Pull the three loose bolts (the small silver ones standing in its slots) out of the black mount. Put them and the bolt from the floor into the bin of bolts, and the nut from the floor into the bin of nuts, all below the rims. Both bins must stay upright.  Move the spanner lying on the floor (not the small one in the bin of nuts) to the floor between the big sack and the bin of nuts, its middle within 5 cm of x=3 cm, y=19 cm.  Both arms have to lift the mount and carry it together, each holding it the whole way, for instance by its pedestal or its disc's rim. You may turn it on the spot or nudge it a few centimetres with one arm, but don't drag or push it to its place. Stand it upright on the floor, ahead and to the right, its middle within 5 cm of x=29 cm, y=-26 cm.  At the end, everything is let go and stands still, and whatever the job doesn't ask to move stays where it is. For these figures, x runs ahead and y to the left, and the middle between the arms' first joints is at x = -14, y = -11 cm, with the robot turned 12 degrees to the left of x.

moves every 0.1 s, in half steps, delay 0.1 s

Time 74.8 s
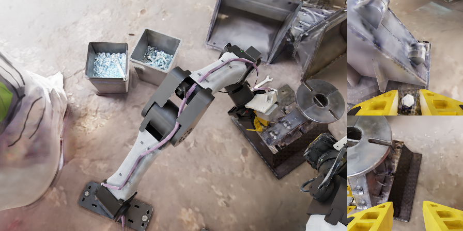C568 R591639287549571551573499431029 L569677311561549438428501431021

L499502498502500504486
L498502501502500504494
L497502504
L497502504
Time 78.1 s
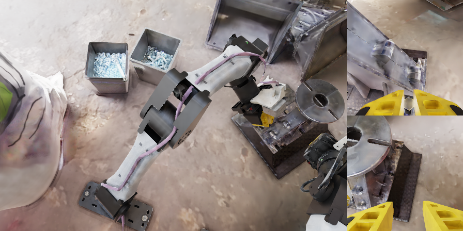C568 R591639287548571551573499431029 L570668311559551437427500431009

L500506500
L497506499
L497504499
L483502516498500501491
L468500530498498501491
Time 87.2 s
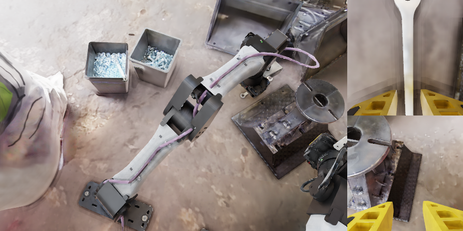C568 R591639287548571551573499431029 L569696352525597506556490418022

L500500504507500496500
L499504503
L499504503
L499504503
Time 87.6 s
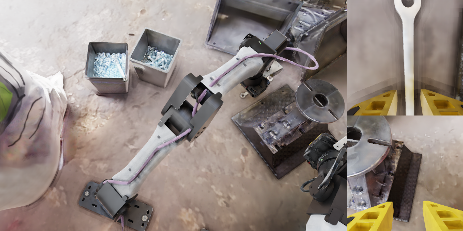C568 R591639287548571551573499431029 L570696352527596508556491418022

L496504502
L496504500
L496504500
L495504498
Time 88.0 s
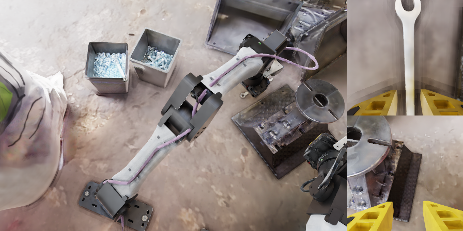C568 R591639287548571551573499431029 L570696353528596509556491418022

L496504500500500504477
L496504500500500504477
L495504498499500503493
L497504499499500503492
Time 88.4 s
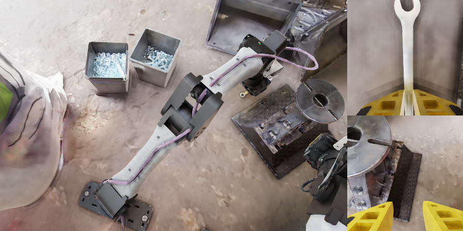C568 R591639287548571551573499431029 L570696353528596509556491418008

L497504499499500503493
L496504497
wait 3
L499476498
L499448498
L493434495
L488432490
L449448475
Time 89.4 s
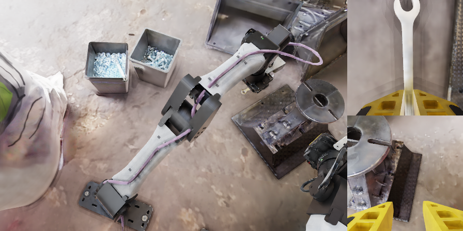C568 R591639287548571551573499431029 L569691353526596509556492418008

L416440465
L386426458507502492493
L377412476516502483493
L374420484518502479493
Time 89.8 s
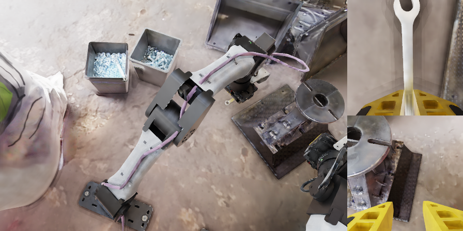C568 R591639287548571551573499431029 L551690342517599501558491419008

L375436482518504479492
L375450473515506481492
L373458465511508483492
L371458464511508483492
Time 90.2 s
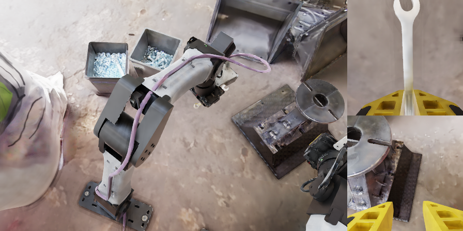C568 R591639287548571551573499431029 L526683336519598505560492420008

L369460460512510485492
L367464457510510485492
L366470451510512488492
L372480450508514489492
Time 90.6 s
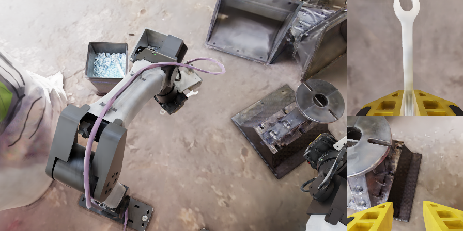C568 R591639287548571551573499431029 L501678329522597508561493421008

L375488443504516491492
L400496451504516491492
L422498455504516491492
L442504463504514491492
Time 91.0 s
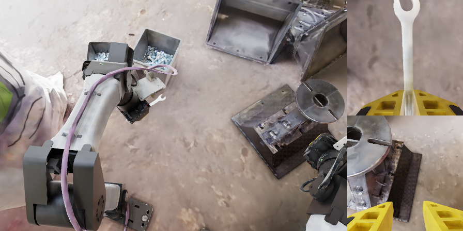C568 R591639287548571551573499431029 L478677323522597510563493422008

L450506465504510491492
L456516471506504490492
L461526473506498490492
L478542484509496491492
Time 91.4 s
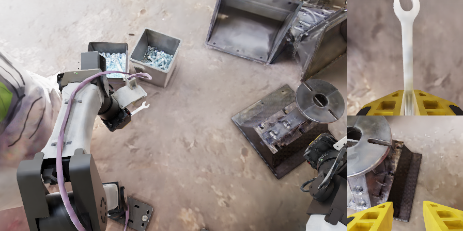C568 R591639287548571551573499431029 L466680318523597508563491423008

L492552497511492492492
L503552510514490493492
L504552516514488493492
L504540521512490494492
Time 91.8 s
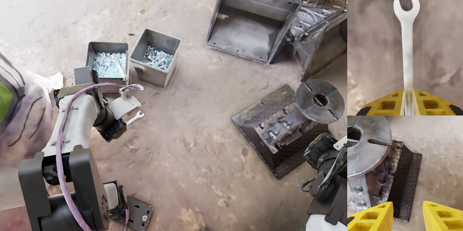C568 R591639287548571551573499431029 L463689314523597508566490426008

L506530520511492492492
L506522520511494492492
L507522514511496492492
L509516509510496493492
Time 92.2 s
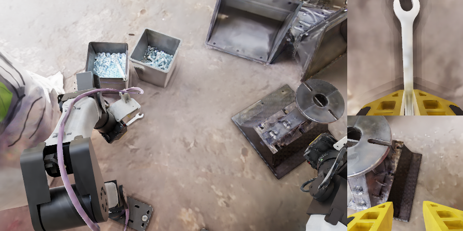C568 R591639287548571551573499431029 L463695315523597510568492427008

L511508508507498492492
L508504507506498495523
L508504503506498495523
L508502503504498495518
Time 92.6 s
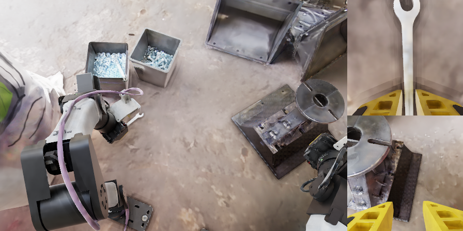C568 R591639287548571551573499431029 L463696316523596512569492428021

L507502501503498494500
L507500501503498494500
L506500499503498494500
L506500499
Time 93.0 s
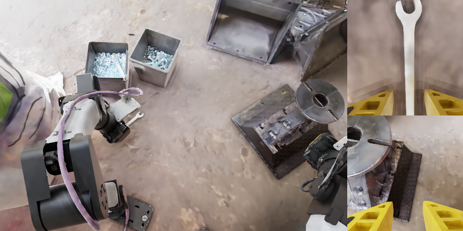C568 R591639287548571551573499431029 L463696316524596514569493428030

L505500497
L505500497
L503500496
L503502496
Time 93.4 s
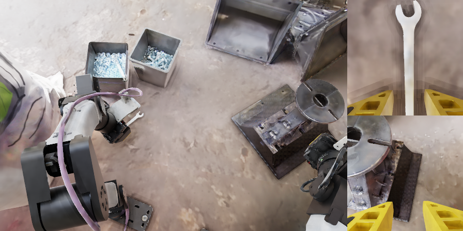C568 R591639287548571551573499431029 L464696317526596515569493428030

L503502496
L500502496
L500502496
L501474497
L501448497
L503412501
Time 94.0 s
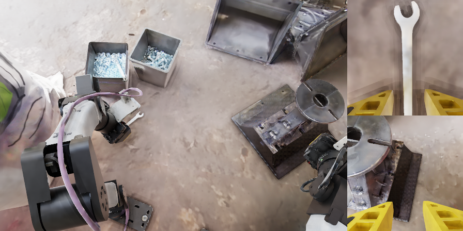C568 R591639287548571551573499431029 L464695316526595514569491429030

L500384513
L501394511
L504416500
L505452488494502501500
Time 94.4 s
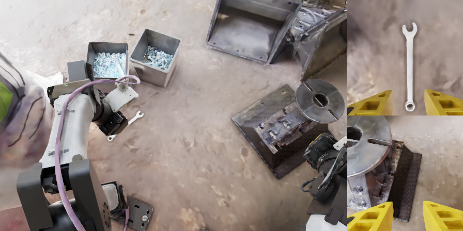C568 R591639287548571551573499431029 L464681318526595517570494429030

L504472491
L503480496
L500480504
L500480509
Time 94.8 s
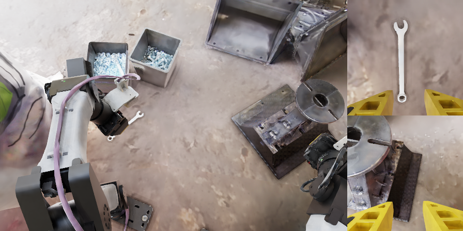C568 R591639287548571551573499431029 L464679316527596512570489429030

L499480512506502503500
L497482511506500503500
L497490506
L496496502
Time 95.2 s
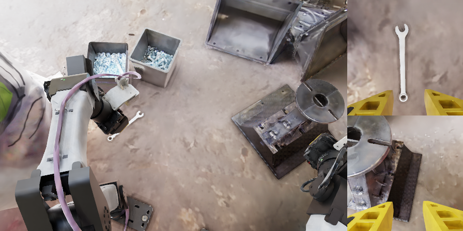C568 R591639287548571551573499431029 L465676317527595514569491428030

hold
hold
hold
hold
hold
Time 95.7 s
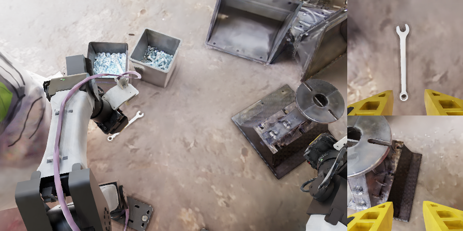C568 R591639287548571551573499431029 L464676317526595514570492429030

hold
hold
hold
hold
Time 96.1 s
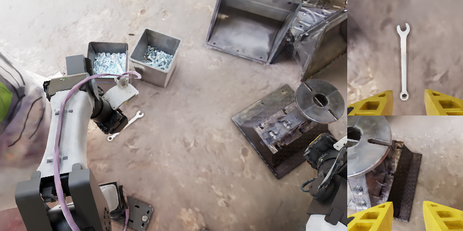C568 R591639287548571551573499431029 L464676317526596514570492429030

hold
hold
hold
hold
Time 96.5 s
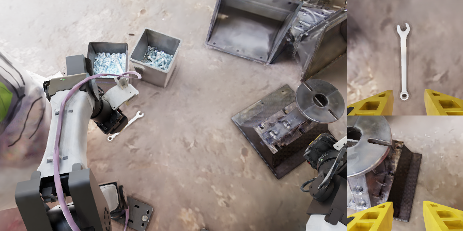C568 R591639287548571551573499431029 L464676317526596514570492429030

hold
hold
hold
hold
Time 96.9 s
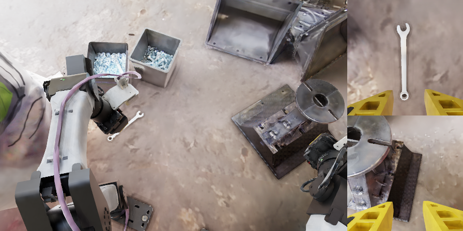C568 R591639287548571551573499431029 L464676317526596514570492429030

done
